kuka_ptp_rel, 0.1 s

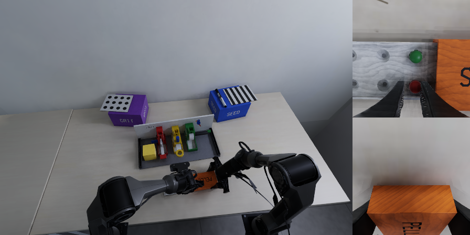R joints 13 100 -32 57 38 48, 207 -141 16, -5 50 -86, -100 -10 0, 72. L joints -67 111 -64 11 45 -79, 174 -7 31, 18 2 -98, 9 -100 0, 20. Camera -77 17 874, 62 -1 -79, -6 -100 -3

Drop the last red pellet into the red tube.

R: PTP_REL {A1 -0.13, A2 0.13, A3 -0.12, A4 -0.10, A5 0.24, A6 -0.15}
R: GRIP(43.0)
L: GRIP(20.9)
